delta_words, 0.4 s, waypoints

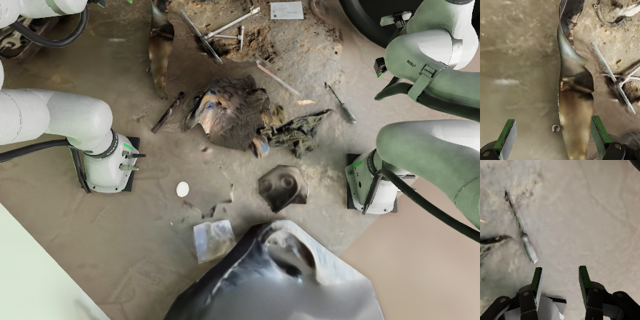R 488 821 529, 8 99 9, 96 -10 25, 49. L -397 792 764, 14 92 37, 99 -17 5, 90. Camera 1041, 1 96 27, 100 -1 0

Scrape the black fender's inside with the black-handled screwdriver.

R left 68 down 131 near 33 tipnear 19 ccw 13 tipright 1 open 1 L right 65 down 121 away 85 tipnear 5 ccw 5 tipright 5 open 1
